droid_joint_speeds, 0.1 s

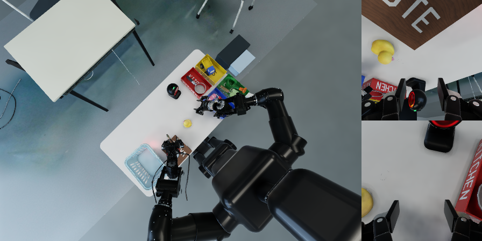R joints 59 -33 5 89 99 -26 31, 449 -167 102, 52 21 -82, 41 -91 3, 68. L joints -105 36 41 -106 60 -11 13, 395 135 185, 42 -33 -85, 65 76 3, 47. Camera 385 66 1047, 7 -7 -100, -71 -71 0

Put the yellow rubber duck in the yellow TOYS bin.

[0.09, 0.24, -0.04, 0.00, 0.02, -0.18, -0.06, 0.22, 0.00, 0.00, 0.00, 0.00, 0.00, 0.00, 0.00, 0.45]
